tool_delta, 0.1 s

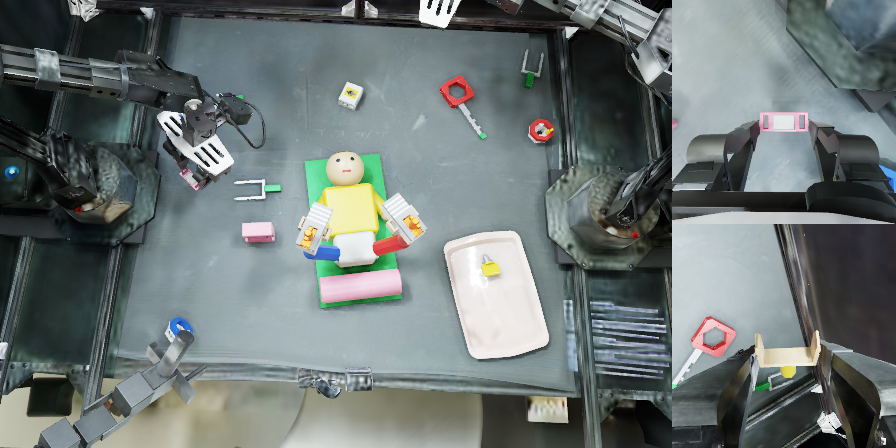R 181 674 586, 7 89 44, 27 -44 85, 38. L -253 856 339, -18 97 -19, -71 0 70, 46. Camera 909, 1 96 28, 100 -1 0

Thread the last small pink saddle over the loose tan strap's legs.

R513475519506492494462 L502504503499501499454
